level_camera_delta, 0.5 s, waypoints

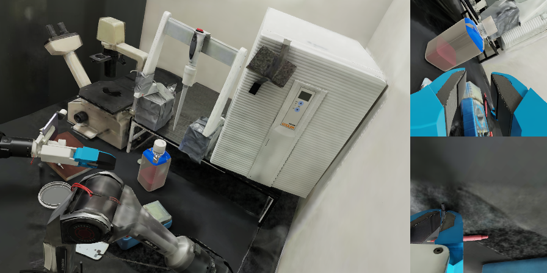R 194 790 431, 12 90 42, -99 15 -4, 8. L -115 668 705, 97 10 22, 20 -87 -45, 33. Camera 806, 16 56 81, 96 -28 0

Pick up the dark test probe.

R494460502499500486492 L500500500500500500501
